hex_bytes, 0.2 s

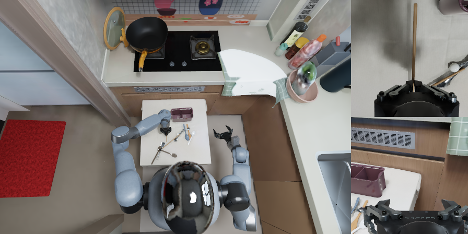R 352 1214 371, -24 56 79, 96 0 29, 103. L -68 1365 341, 1 97 -24, 100 -1 3, 5. Camera 1416, 1 94 35, 100 -1 0

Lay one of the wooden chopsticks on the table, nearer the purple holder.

80080080080080080000083580B8A1800800800FFF
